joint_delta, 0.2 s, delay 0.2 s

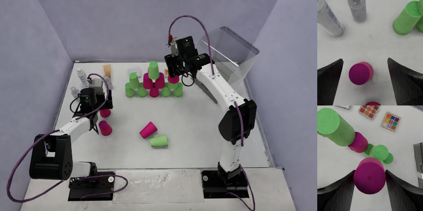R joints 27 110 110 -43 -1 0, 456 -79 257, 66 33 -67, 45 -90 0, 49. L joints -4 78 34 17 0 0, 386 285 120, 89 -4 -45, -5 -100 -1, 78. Camera -168 1 946, 53 -1 -85, -1 -100 0

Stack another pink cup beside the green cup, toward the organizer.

R503541557505495501457 L515477494460506501499
